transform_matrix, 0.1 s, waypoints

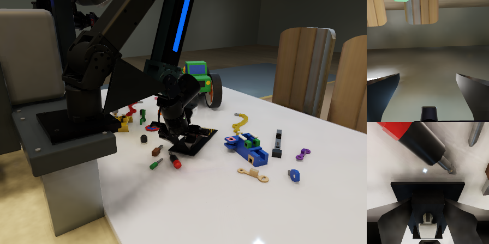R 285 -177 22, 42 22 -88, -46 89 0, 36. L 249 254 358, 100 1 -3, -1 100 3, 85. Camera -146 -737 383, 56 74 -37, 79 -61 0
right matrix: -0.780 -0.463 0.422 0.285 -0.407 0.887 0.221 -0.177 -0.476 0.000 -0.879 0.022; gripper: 0.036
left matrix: -0.029 -0.010 1.000 0.249 0.035 0.999 0.011 0.254 -0.999 0.035 -0.029 0.358; gripper: 0.085

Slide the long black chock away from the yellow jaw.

right matrix: -0.770 -0.458 0.445 0.293 -0.392 0.889 0.236 -0.175 -0.503 0.007 -0.864 0.021; gripper: 0.022
